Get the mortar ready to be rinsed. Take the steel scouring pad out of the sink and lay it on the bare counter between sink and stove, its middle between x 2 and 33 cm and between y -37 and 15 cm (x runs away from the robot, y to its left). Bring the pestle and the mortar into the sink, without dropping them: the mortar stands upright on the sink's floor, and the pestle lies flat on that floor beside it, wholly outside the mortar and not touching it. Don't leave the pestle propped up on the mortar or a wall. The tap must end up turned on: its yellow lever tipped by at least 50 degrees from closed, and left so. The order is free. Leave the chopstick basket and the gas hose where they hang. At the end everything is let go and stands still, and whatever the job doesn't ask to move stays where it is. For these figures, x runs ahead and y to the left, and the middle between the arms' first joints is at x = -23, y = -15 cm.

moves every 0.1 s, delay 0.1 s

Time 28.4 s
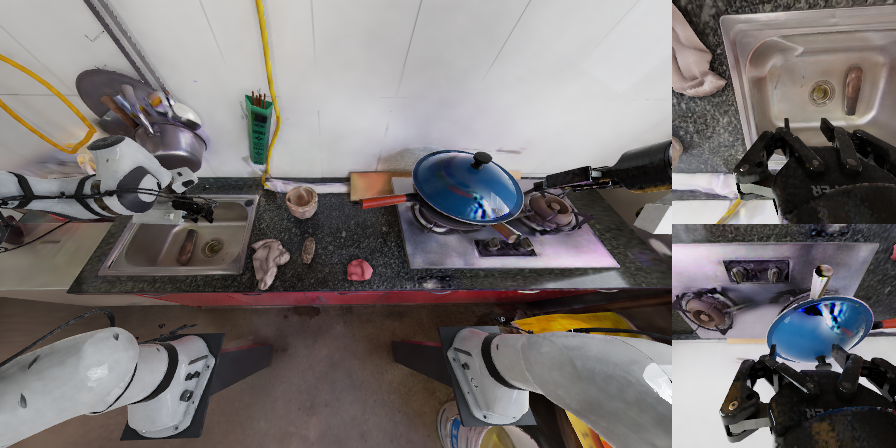C559 R624582324498589546400499498088e608537175 L376655345501600502400501502055e382513255

L532488507499498498500
L532489508499498498500
L533490510499498498500
L533491510500497498500
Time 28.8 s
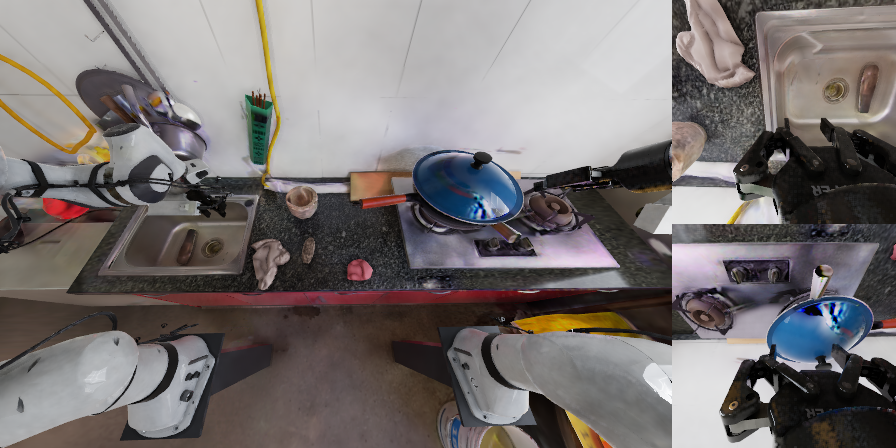C559 R624582324498589546400499498088e608537175 L389650348504600501400504499055e385513254

L533493510500497498500
L532494510499497498500
L533495511499497499500
L533495511500497499500
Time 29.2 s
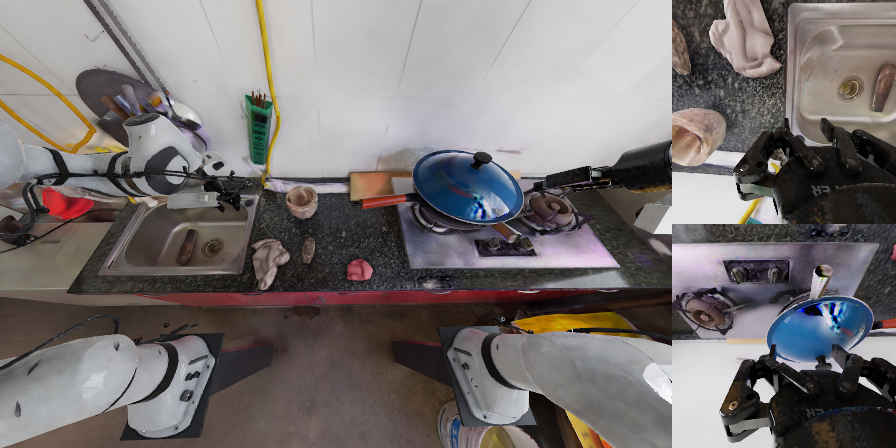C559 R624582324498589546400499498088e608537175 L403647353507600502400507495055e387513256

L533497510500498499500
L533497510500498498500
L533498510499497498500
L533499510499497499500
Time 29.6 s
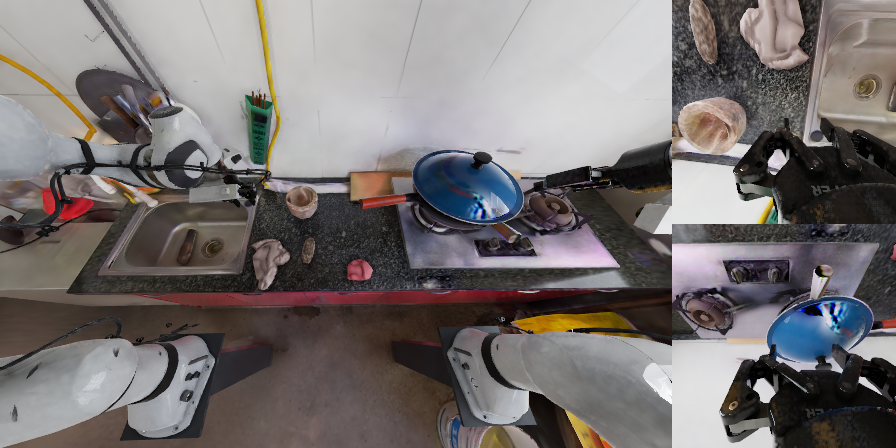C559 R624582324498589546400499498088e608537175 L417645357509600502401509491055e388515260

L533499509500498499500
L533500509500498499500
L533502509500497499500
L532502510500497499500
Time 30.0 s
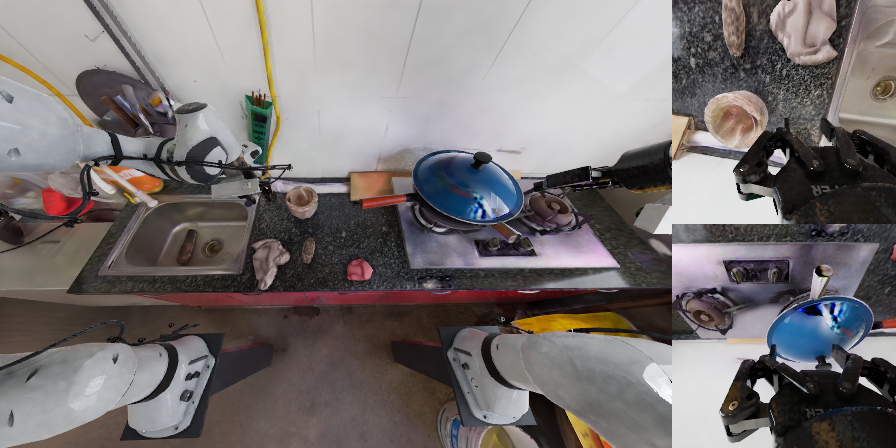C559 R624582324498589546400499498088e608537175 L432645361511599503402511487055e390517265

L520502506
L515501504
L515500504500499500500
L520501505499498499500
